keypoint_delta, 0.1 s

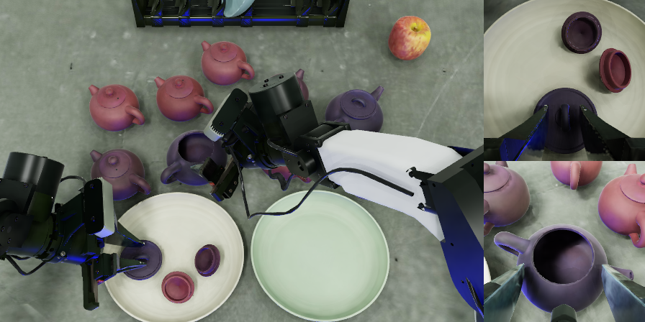R -44 674 428, -68 65 34, 45 0 89, 66. L -140 688 269, 66 74 12, 18 0 -98, 26. Camera 724, 1 85 52, 100 -1 0

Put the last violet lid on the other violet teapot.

R501503499505504503502505494 L499502499501500496499500505
